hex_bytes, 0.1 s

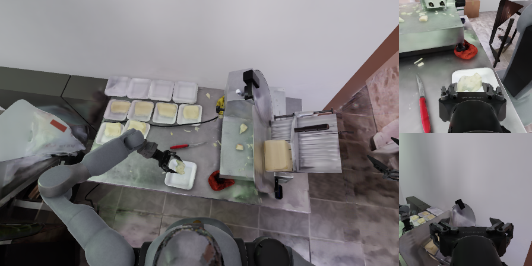R 546 650 244, -51 26 82, 85 -3 53, 102. L -113 1170 322, 68 69 -23, -33 0 -95, 66. Camera 1247, 0 91 41, 100 0 0

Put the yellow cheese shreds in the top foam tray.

80080080080080080000077183684B7EA80582F5FB
